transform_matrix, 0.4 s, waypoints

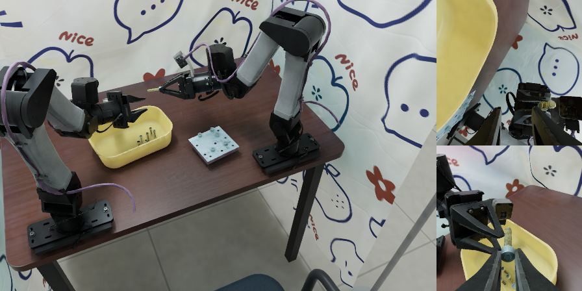R 257 -32 162, 34 93 -15, 84 -38 -39, 11. L 251 42 132, 32 -90 -29, 52 -9 85, 26. Camera -623 190 828, 64 -29 -71, -41 -91 0
right matrix: 0.421 0.839 0.344 0.257 -0.009 -0.376 0.927 -0.032 0.907 -0.393 -0.151 0.162; gripper: 0.011
left matrix: 0.792 0.524 0.315 0.251 0.419 -0.091 -0.903 0.042 -0.444 0.847 -0.291 0.132; gripper: 0.026

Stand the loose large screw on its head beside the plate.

right matrix: 0.424 0.838 0.342 0.256 -0.005 -0.376 0.927 -0.031 0.906 -0.395 -0.155 0.162; gripper: 0.000
left matrix: 0.842 0.420 0.340 0.256 0.384 -0.022 -0.923 0.034 -0.380 0.907 -0.179 0.166
